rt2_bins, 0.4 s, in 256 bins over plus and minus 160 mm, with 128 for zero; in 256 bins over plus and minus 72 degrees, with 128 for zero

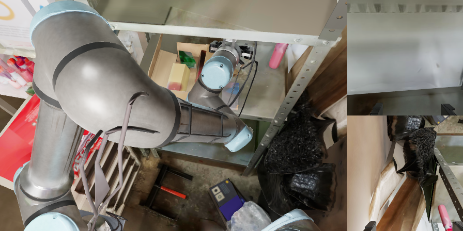R 375 -373 421, 47 0 -88, 1 100 0, 88. L 709 -30 129, 86 -14 -49, -15 -99 2, 71. Camera 66 -5 744, 46 19 -87, 21 -97 -10

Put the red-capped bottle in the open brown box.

0 128 128 128 128 128 128 0 130 86 128 129 128 110 51
